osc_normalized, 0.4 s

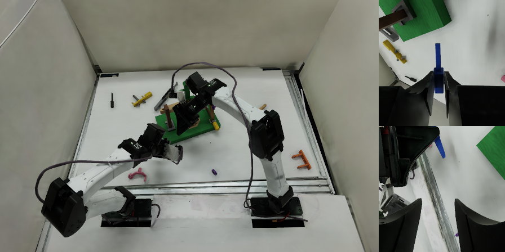R 275 78 186, -25 73 -64, 71 -31 -64, 46. L 246 193 120, 52 -20 -83, -82 16 -55, 14. Camera -191 23 964, 53 2 -85, -1 -100 -3

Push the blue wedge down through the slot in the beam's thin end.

[0.000, 0.000, 0.000, 0.000, 0.000, 0.000, -0.05, -0.043, -0.251, 0.055, 0.116, -0.124, -0.415, 1.00]
